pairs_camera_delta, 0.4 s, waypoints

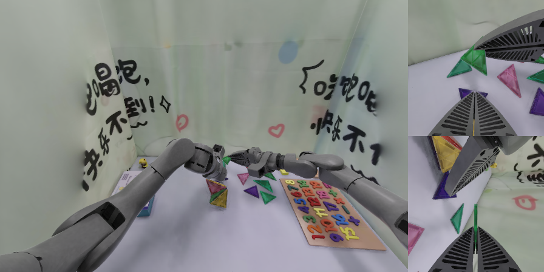R 133 106 824, -69 1 72, -34 -89 -31, 5. L 85 193 792, 30 38 88, 89 22 -40, 0. Base. Camera 584, 0 -87 -50

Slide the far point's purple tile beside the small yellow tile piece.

R: position x=+0 y=+1 z=+0 rotation rx=+0.0 ry=+0.0 rz=-0.1 grip=-5 | L: position x=+9 y=-5 z=+12 rotation rx=+0.2 ry=-0.6 rz=+0.0 | base forward=+0 left=+0 turn_left=+0.0
